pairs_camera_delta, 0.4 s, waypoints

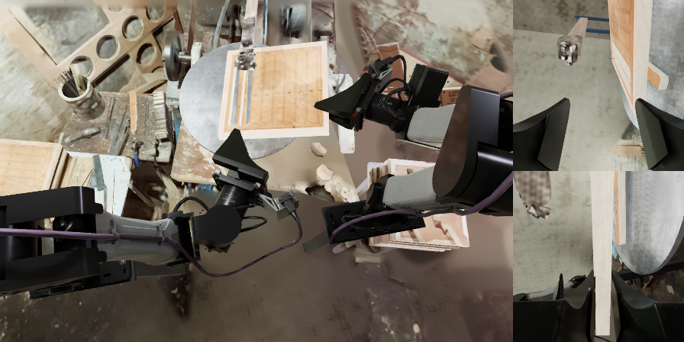R 140 -137 695, -86 -37 35, 21 36 91, 15. L -31 -47 637, 40 -84 36, 10 43 90, 71. Camera 716, 0 -29 -96

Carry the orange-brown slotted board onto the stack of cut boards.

R: position x=-11 y=-16 z=-33 rotation rx=-4.8 ry=-6.0 rz=-0.6 grip=-15 | L: rotation rx=+0.0 ry=+0.1 rz=-0.1 grip=+1
